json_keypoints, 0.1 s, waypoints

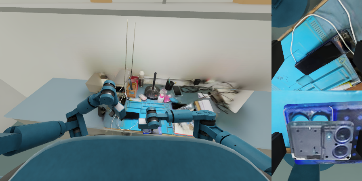R 330 -77 21, 0 0 -100, -1 -100 0, 72. L 371 136 176, 0 0 -100, 68 73 0, 72. Base. Head 0 48. Camera 57 2 782, 68 2 -74, 2 -100 -1
{"right": {"points": [329.8, -76.9, 141.2, 330.7, -30.9, 21.2, 330.0, -122.9, 21.2]}, "left": {"points": [371.0, 136.3, 296.2, 402.1, 169.5, 176.1, 339.8, 102.4, 176.3]}, "base": [0.0, 0.0, 0.000], "head": [0.000, 0.838]}

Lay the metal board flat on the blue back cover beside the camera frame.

{"right": {"points": [330.2, -78.1, 144.4, 330.6, -32.4, 24.3, 329.7, -124.4, 24.5]}, "left": {"points": [371.2, 136.5, 295.8, 402.3, 169.5, 175.7, 340.1, 102.4, 176.0]}, "head": [0.000, 0.834]}
